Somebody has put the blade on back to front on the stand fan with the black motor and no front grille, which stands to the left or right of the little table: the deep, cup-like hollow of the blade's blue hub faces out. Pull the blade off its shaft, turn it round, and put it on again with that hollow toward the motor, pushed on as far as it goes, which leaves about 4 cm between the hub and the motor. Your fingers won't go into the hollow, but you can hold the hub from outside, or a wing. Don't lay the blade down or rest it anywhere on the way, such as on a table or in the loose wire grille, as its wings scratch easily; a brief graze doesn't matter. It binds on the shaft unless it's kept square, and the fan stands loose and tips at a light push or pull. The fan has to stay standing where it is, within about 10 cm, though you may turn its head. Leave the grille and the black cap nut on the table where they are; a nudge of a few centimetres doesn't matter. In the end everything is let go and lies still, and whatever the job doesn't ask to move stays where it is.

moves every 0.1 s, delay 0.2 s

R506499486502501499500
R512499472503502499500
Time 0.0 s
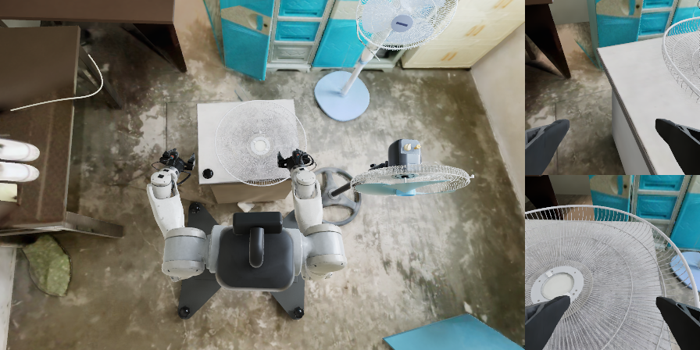C574 R554827372482559579598504519083e572788241 L434829370521559578597499475082e449789246

R516502464503502498500
R512502476
R512501476501501499500
R516497472504502499500
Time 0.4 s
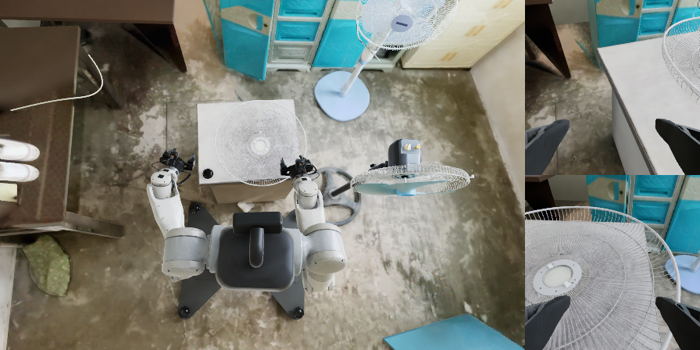C574 R559827361485555582598501517083e574783229 L434829370521559578597499475082e449789246

R518500466503502498500
R512502476
R513500477502502499500
R517497473504502499500
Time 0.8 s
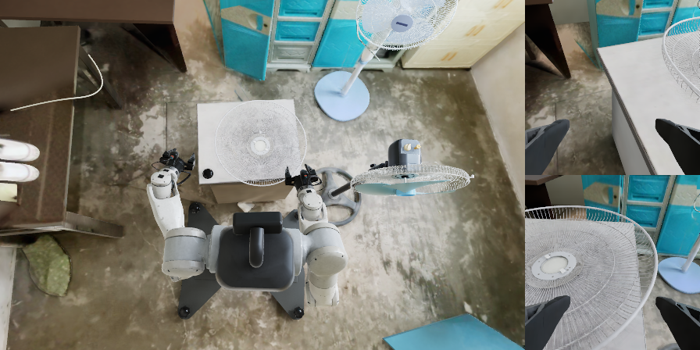C574 R565826350488551585599499515083e574777218 L434829370521559578597499475082e449789246

R521501466503502498500
R514501477502501498500
R515501478502501499500
R519496475504502499500
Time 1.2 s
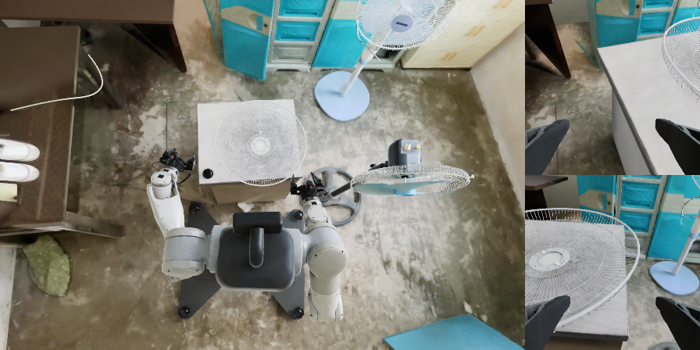C574 R571825340490547588599496513083e575770209 L434829370521559578597499475082e449789246

R524499469503503498500
R515500478
R517500479502501498500
R522496477504501498500
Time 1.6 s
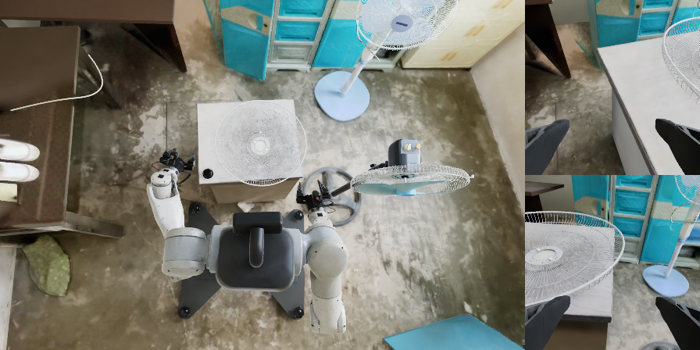C574 R579823331493542591599494511083e575762202 L434829370521559578597499475082e449789246

R527499471503502498500
R519500480502502498500
R520500481502502498500
R524495479504501498500
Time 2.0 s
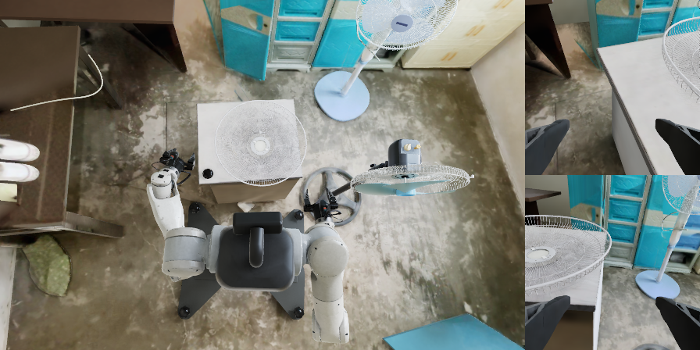C574 R586822323496538592599491508083e574757198 L434829370521559578597499475082e449789246

R530497474504502498500
R521499483502501498500
R521499484502501498500
R526494483504501498500
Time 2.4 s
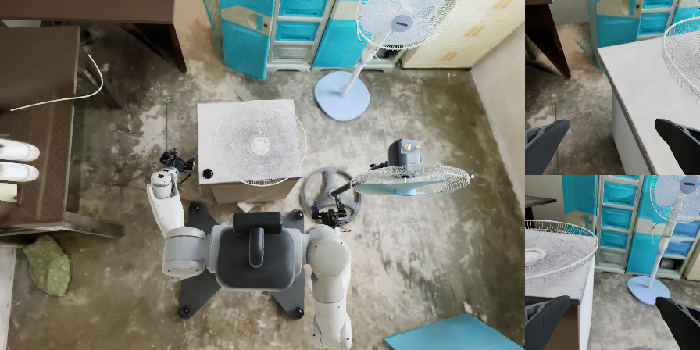C574 R596820316498531595599488506083e575752195 L434829370521559578597499475082e449789246

R533497479504502497500
R522498486502501498500
R523498487502501498500
R528493486504501498500
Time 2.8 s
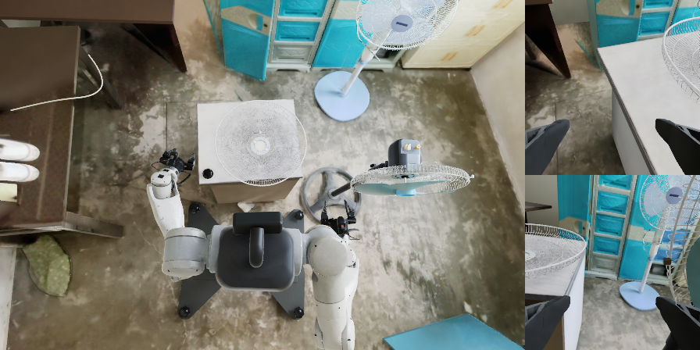C574 R606818310500527596599486504083e576750195 L434829370521559578597499475082e449789246

R535494483504502497500
R523497489503501498500
R524497491503501498500
R530493491504501498500
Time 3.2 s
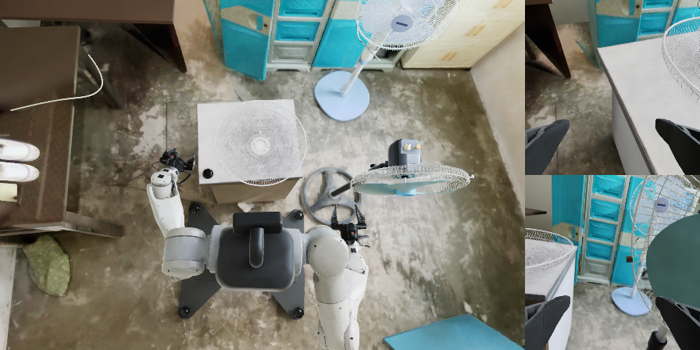C574 R617815305502521598599483501083e579749195 L434829370521559578597499475082e449789246

R536492489504501497500
R524495493503500498500
R524495495503501498500
R530492495504501498500e508509508
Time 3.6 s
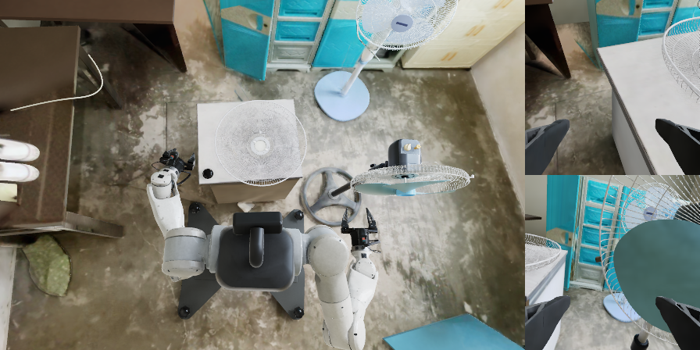C574 R628813302503515599598480500083e584750197 L434829370521559578597499475082e449789246

R536491494505501497500e509512510
R526494496504501498500
R526494498503501498500
R531492499504500497500
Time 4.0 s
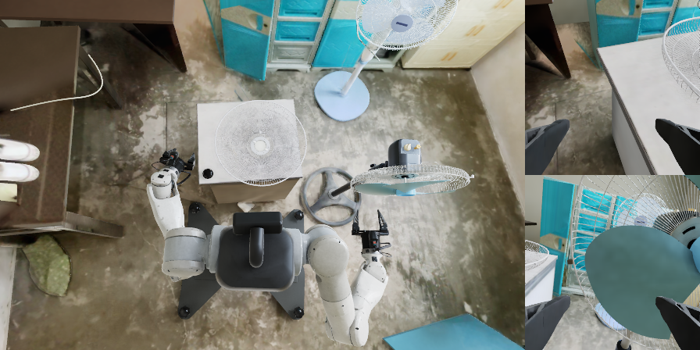C574 R640809300504508600598478498083e588754201 L434829370521559578597499475082e449789246

R537490499505500497500e512515516
R525494499503501498500e503516512
R527493500504502498500
R531492501504500498500
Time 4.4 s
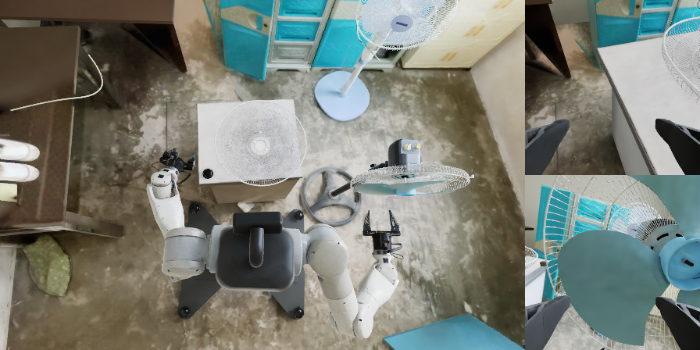C574 R652806300504502600597475496083e594757206 L434829370521559578597499475082e449789246

R535491502504501498500
R525493501503501498500e506514517
R520495501502501499500e503515516
R520494502503501499500
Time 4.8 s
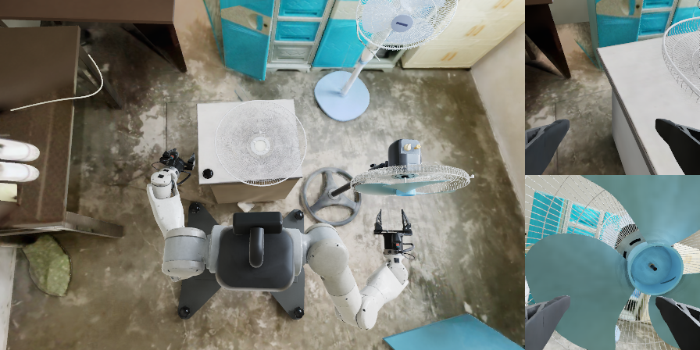C574 R662803300504497600596473495083e598761212 L434829370521559578597499475082e449789246

R518494503503500499500
R514496502
R511497501501501499500e502508511
R509497501e500510511
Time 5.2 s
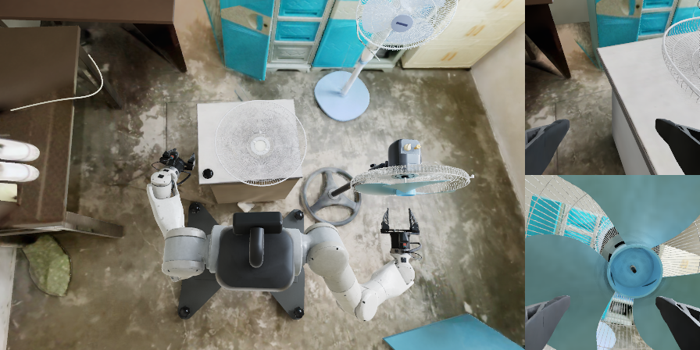C574 R668802301504495600596472495083e600764217 L434829370521559578597499475082e449789246

R510496501502501499500
R509497501
R508497501502500500500
R507497501
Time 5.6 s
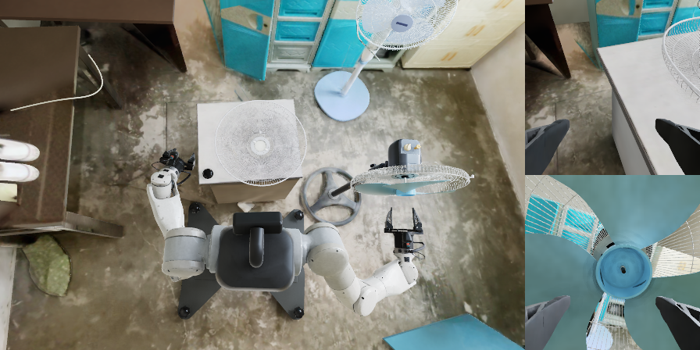C574 R671801302504493600596472494083e601766220 L434829370521559578597499475082e449789246

R505499500
R502499500
hold
hold
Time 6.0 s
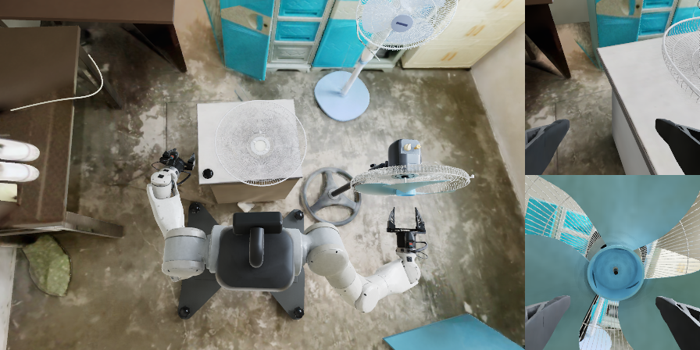C574 R673800302504492600596472494083e603766222 L434829370521559578597499475082e449789246

hold
R501493512500500498500
R502488521500499496500
R499489520500498497500
R499495517
R499499516e498507508
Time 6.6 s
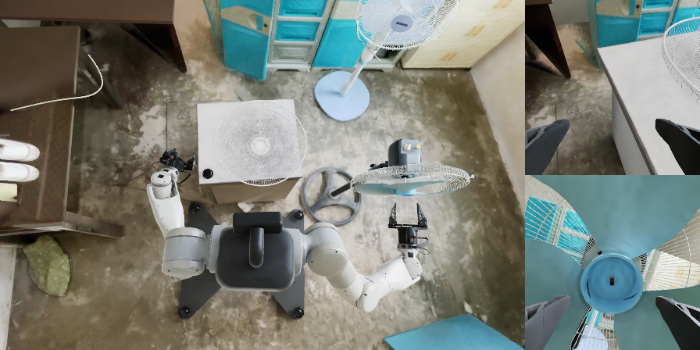C574 R674796309504492600595468494083e603766224 L434829370521559578597499475082e449789246

R499499515e498508509
R501497511
R500499506
R500500506
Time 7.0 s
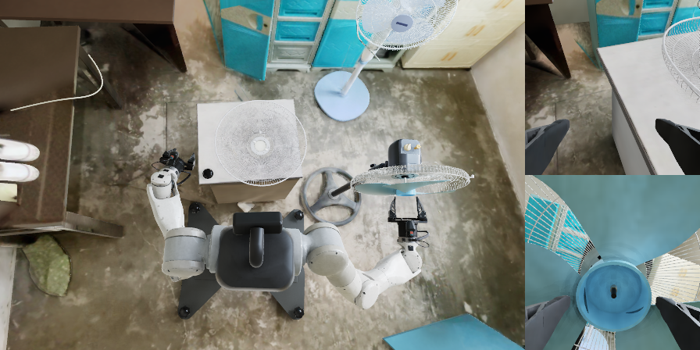C574 R674796314503492600595468494083e604768226 L434829370521559578597499475082e449789246

R500500507
R499500508
R499500508
R499500508e498506507
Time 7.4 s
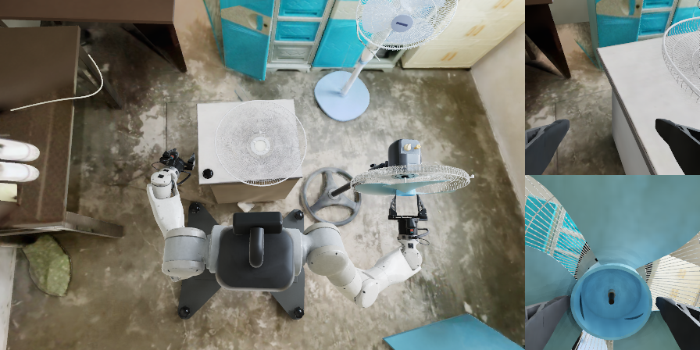C574 R674796316503492600595468494083e604768227 L434829370521559578597499475082e449789246

R499500505500500500460e498505506
R501498502501500500460
R499501501500499500460
R499501500500500500460
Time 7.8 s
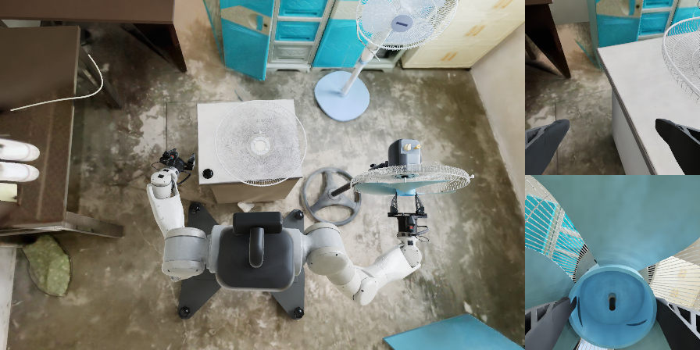C574 R674796318503492600595468494071e603769228 L434829370521559578597499475082e449789246

R499500500500500500460
hold
hold
hold
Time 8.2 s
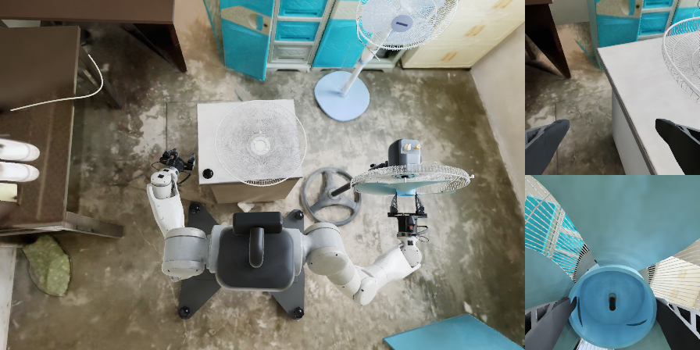C574 R674796318503491600595468494071e603769228 L434829370521559578597499475082e449789246

hold
R500501497
R500501494
R500502489
R499502486
R499503479
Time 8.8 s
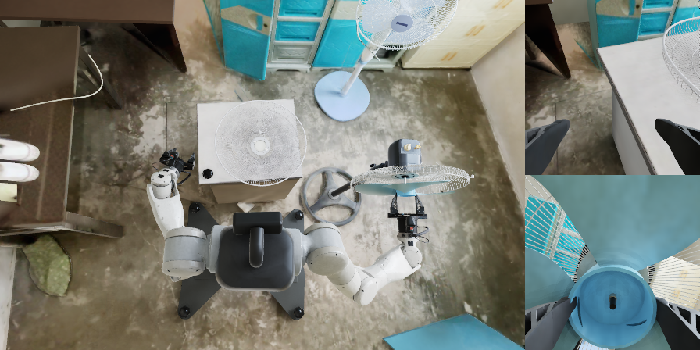C574 R674796316502491600595468495071e603769227 L434829370521559578597499475082e449789246

R499503476
R500503482
R501502486
R502500487
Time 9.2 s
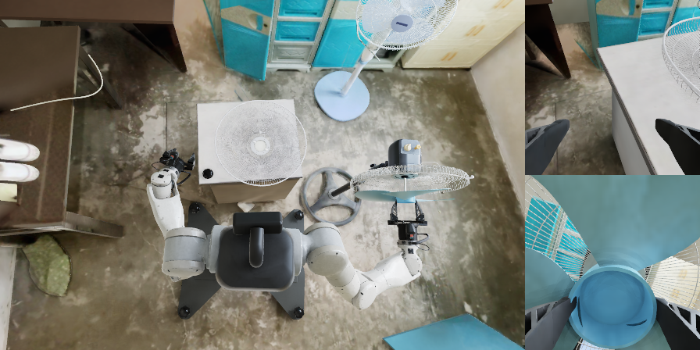C574 R672797308502492600595468496071e602769225 L434829370521559578597499475082e449789246

R503499487e496503499
R502499489e496503500
R503498491
R503498492
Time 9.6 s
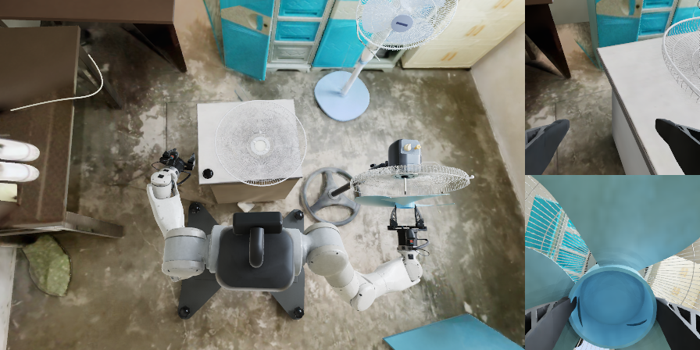C574 R672798303502492600595468496071e601769224 L434829370521559578597499475082e449789246

R503499492
R502499492
R502499493
R502499496
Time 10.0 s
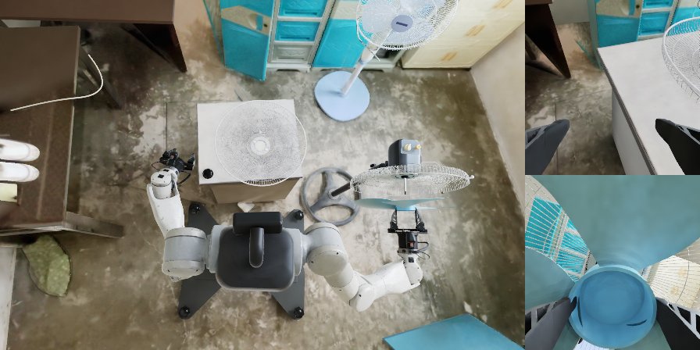C574 R672798301502492600595468496071e601769223 L434829370521559578597499475082e449789246

R502498498
R502498499
R503498499
R503498499
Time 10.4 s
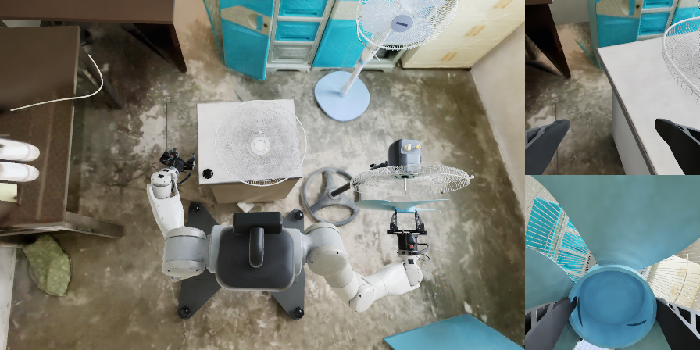C574 R672798300502492600595468496071e600769223 L434829370521559578597499475082e449789246

R502498499
R502498500
R501498500
hold
hold
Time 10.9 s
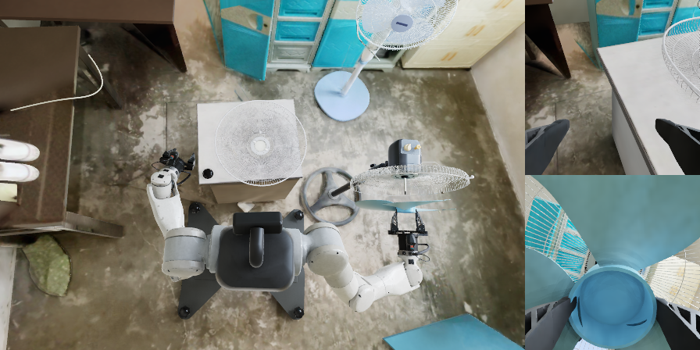C574 R673797300503492600595468495071e601768223 L434829370521559578597499475082e449789246

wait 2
Re507489492
Re514477486
R497505501497498500490e518472486
R497505500e520470490
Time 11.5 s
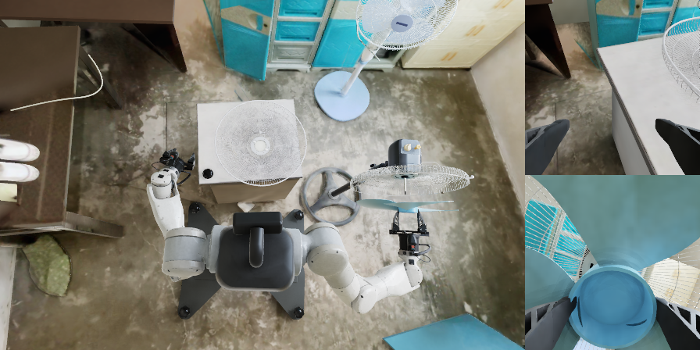C574 R673796300503491600595468494071e604764221 L434829370521559578597499475082e449789246

R499504498e523466492
R499505497e526463496
R500506496
R501506495
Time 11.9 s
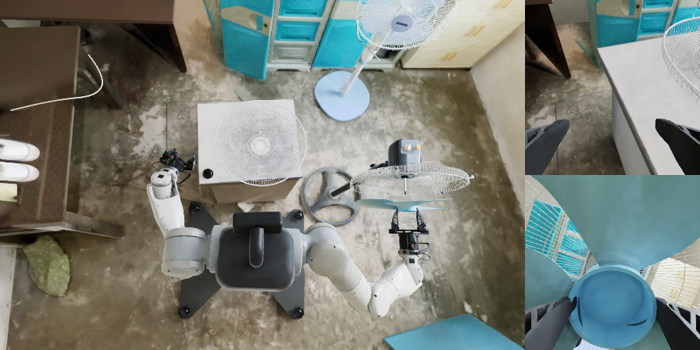C574 R672796301501491600594467496071e609756218 L434829370521559578597499475082e449789246

R503501496
R503499498
R502500498
R502499499
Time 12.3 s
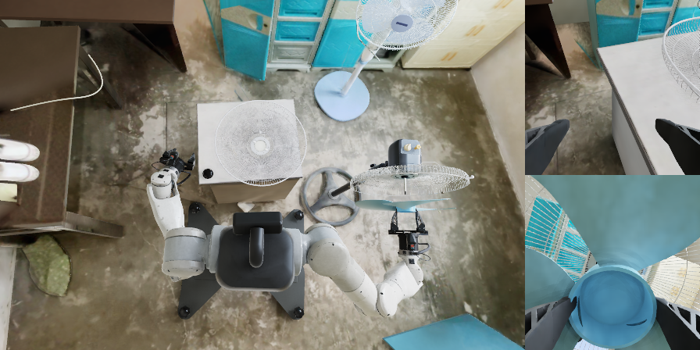C574 R672797300502493600594467496071e611753218 L434829370521559578597499475082e449789246

R502499499
hold
hold
hold
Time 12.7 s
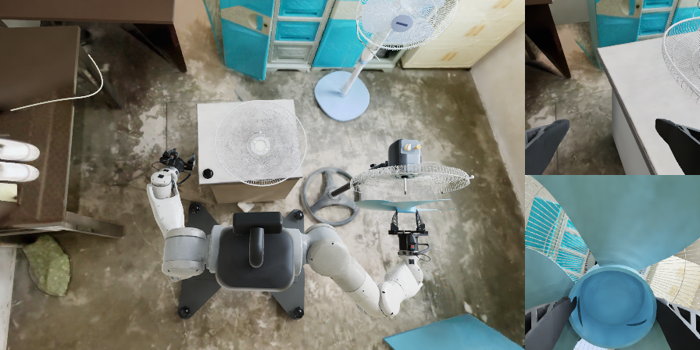C574 R673797300502492600595468495071e612751218 L434829370521559578597499475082e449789246

R489500498501500504490 L506492499500506501472
R477500496501499507490 L511484499501512501472
R470501496501498508490 L513479499501515502485
R470500497501498508490e476505480 L514480499501515502500
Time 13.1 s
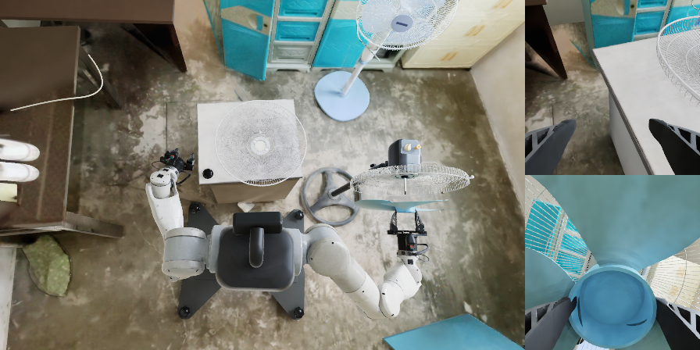C574 R669797299503491600596472495071e610751215 L437826370527559576594499467056e446788246

R469500499500498509490e472509481 L513479500502514502500
R473495501502499508490 L513480499501514502500
R472495503502498507490 L514479499501515502500
R471498502501497508490 L514479500502515501500
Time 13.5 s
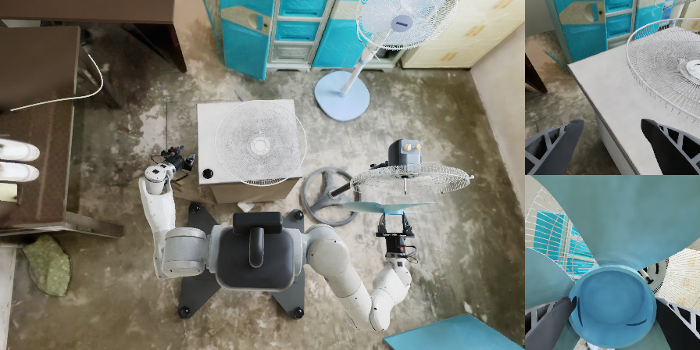C574 R655797298501491600599486498071e601751207 L443817369543559568584503445055e435785248

R469500503500497509490e476506488 L513480499501515501500
R470499504500498509490e474508489 L512481499501514502500
R473495505501498508490 L513480499501514502500
R472496505501497507490 L514481499501515502500
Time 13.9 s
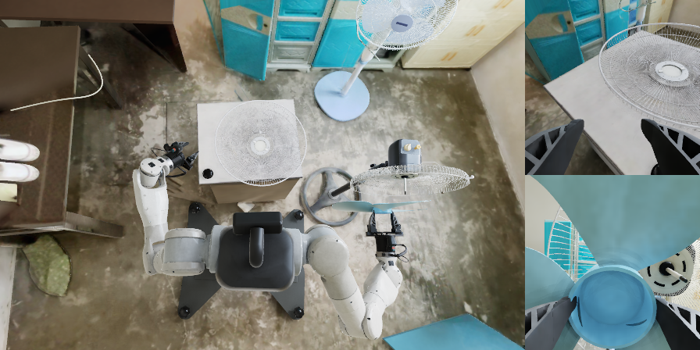C574 R644798299499491600600497501071e595751202 L448809368554559560572505430055e428782253

R470499504500498508490 L513480499501515502500
R470500504500498509490 L513480499501514502500
R469499504500497509490e484500493 L513479499501514502500
R470500503500497509490e484500494 L514479498501514502500e478481518
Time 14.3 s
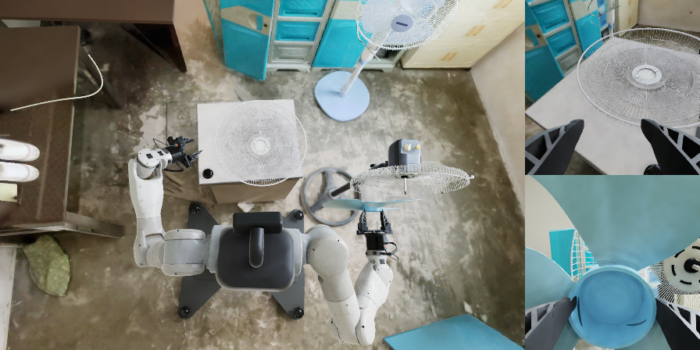C574 R633797301497491600600508504071e589750199 L454801368564560548555508417055e421777260

R470499503501497508490 L516477498501514502500e476477519
R470499503500497508490 L516477497500514503500
R470500503500498508490 L519475497500514504500
R471500503500498507490 L521473497500514504500
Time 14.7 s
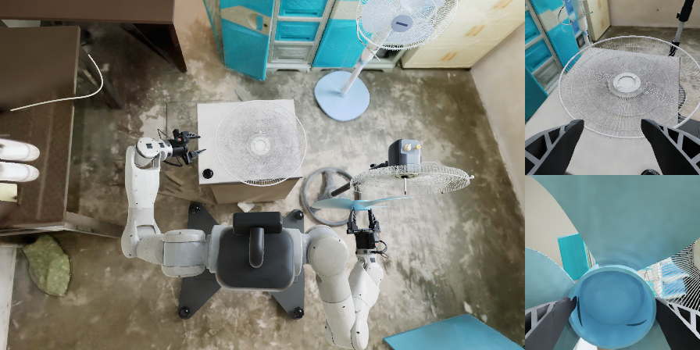C574 R619797302494490599597521508071e584749196 L462790366571562532533510406055e413769268

R481500502500498504490 L513482498500508503500e485478514
R483499502500498504490 L513482498500506503500e483476511
R478499502500499505490 L518479495499508505500
R480499502500499504490 L518479496500507503500
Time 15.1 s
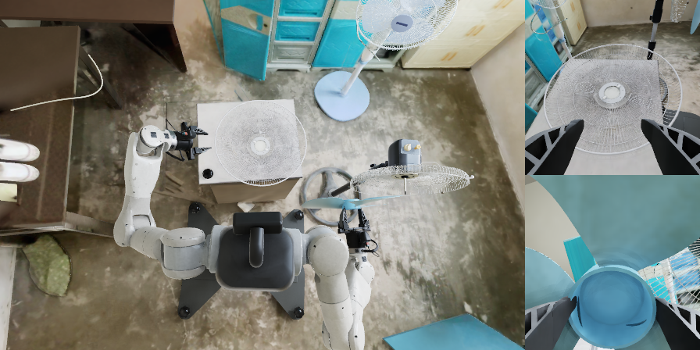C574 R612797303493490599596527510071e581747194 L468783365572566523522510403055e410763276

R480499502500499504490 L517480496500505504500
R477499502500498504490e485501497 L522477494499506505500e493477518
R479500502500498503490e485502498 L520478496501505503500e491475515
R482498503501499502490 L516481497500502505500
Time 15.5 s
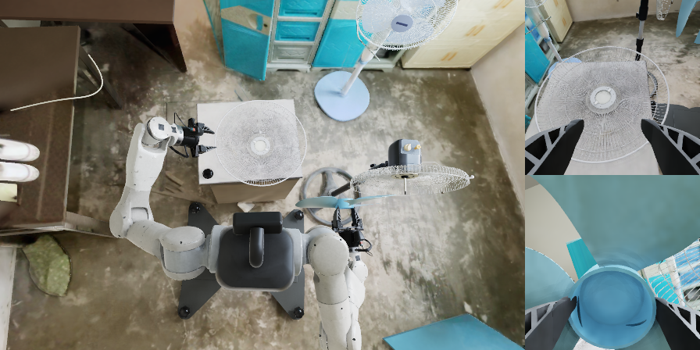C574 R603797303491490599594533511071e577747193 L478772363570570515511510401055e408756283

R478497504500499503490 L521479493499502506500
R480498503 L520479495500502504500
R480498503 L520481495500501504500e499479515
R478497503e481501498 L523479493499499506500e500474519
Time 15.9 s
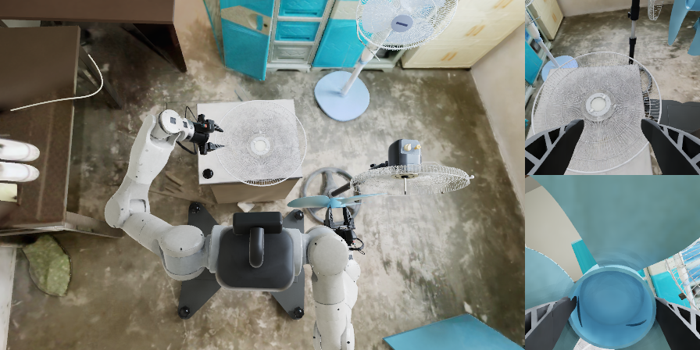C574 R596796304491490599593536512071e572747192 L484765361566574513508510401055e408749290

R481496503e482501499 L517481494500499506500
R482496504 L520482494500499505500
R478496505 L523480493499497506500
R481496504501501500490 L520481494499498505500e503472516
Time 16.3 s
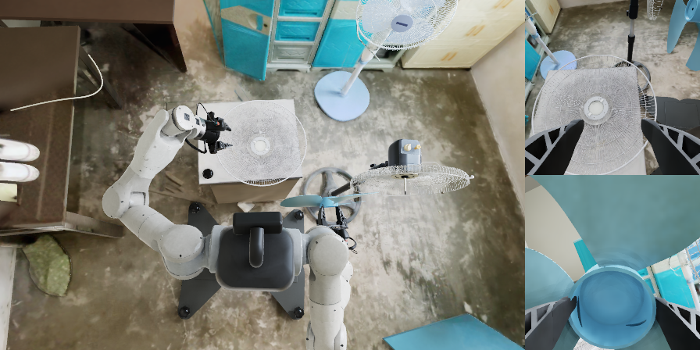C574 R588796305491491599593536512071e567746191 L492758359559579513510508401055e408740296

R481496505501501498490 L520482494499496505500e486417504
R478495506500500497490 L521480494499493507500
R482494505 L516481496500491508500e499399496
R482494505501501498490e479500502 L516479496499489510500e513397493
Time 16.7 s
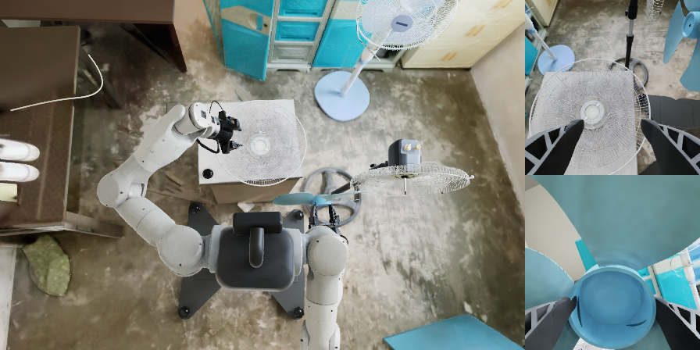C574 R579794307491491599594533511071e560746191 L504750355554583512512507401055e411718301

R479495507501501496490e475501503 L518476496499488511500e526401491
R483494508501501497490 L515479497500490509500e527426492
R484493509501500496490 L515479499501491508500e532438489
R481493511501500495490 L520478496500492508500
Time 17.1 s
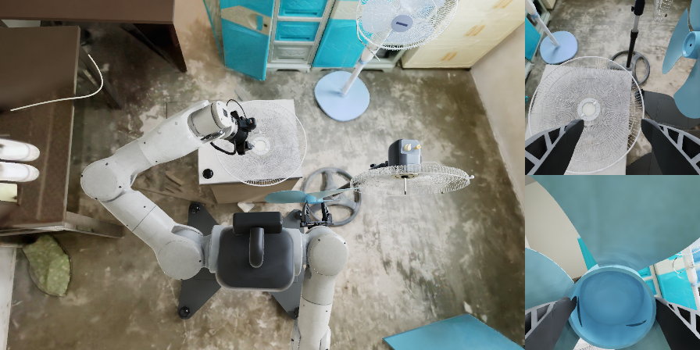C574 R572793309491492599595528511071e553745192 L511742353543589516524506403055e418688300

R484493509501501496490 L517481497501495506500
R485492511501500496490e499500500 L517482497500494506500
R483492514501500494490e503501500 L521480495499492507500e551453477
R484493511502499495490 L518481497501495506500
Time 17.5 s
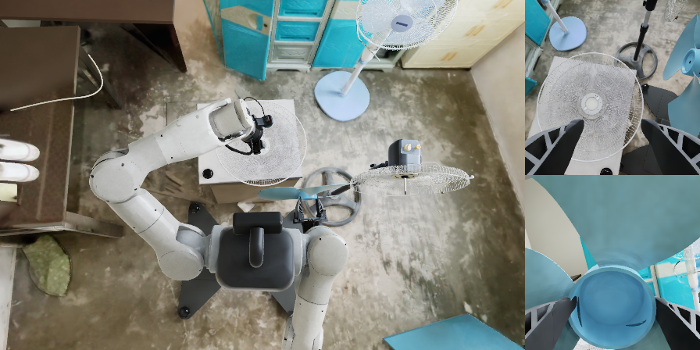C574 R566791313492492599597521510071e549746192 L520734350533593518532507406055e434669295

R485493513502499496490 L517481498501494506500
R485493517501499494490 L522480494499492507500e562467464
R488492515502499495490e506506501 L519480496501495506500e555475465
R489491517502499495490e513510502 L506488503502497502500
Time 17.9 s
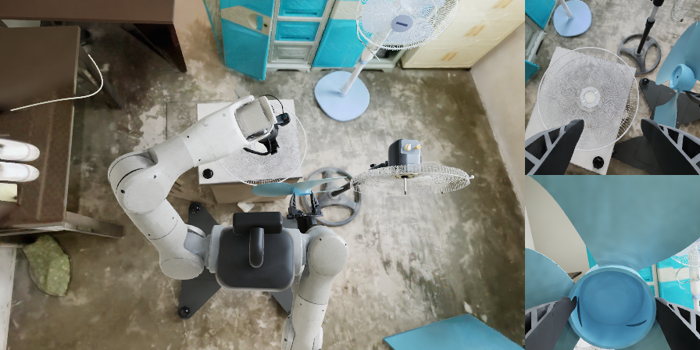C574 R560790318490492599599512511071e549748193 L529727347522596519539509408055e451657287

R485492522502497493490 L500497503
R486490527503496492490 Le512496489
R489490528503496492490 Le516494485
R490489529504496493490e513524512 L498499501
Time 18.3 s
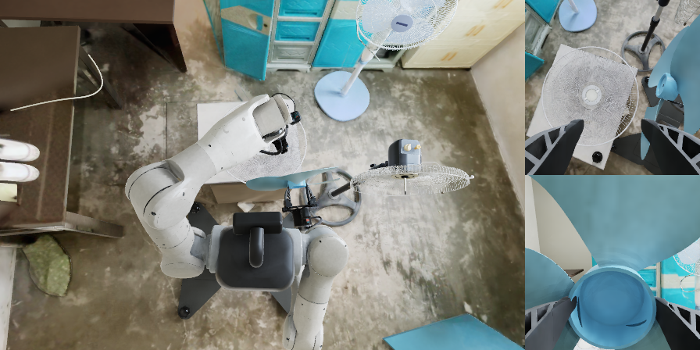C574 R555788326485492599599503515071e551753196 L530725347522596520541509409055e460653281

R491490529504496493490e517525514
R489492528504496492490 Le517496486
R491492528504496493490 Le522495481
R491492529504496493490 L499499501
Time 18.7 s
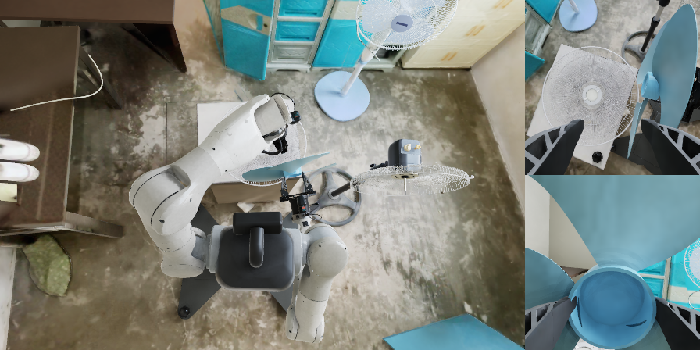C574 R551785338478490597597490521071e555764203 L530725347521596520541510409055e464652277

R491492528504496493490
R495494517502498496490 Le520498485
R494494514502498496490 Le524498482
R493495516502498495490 L498498502
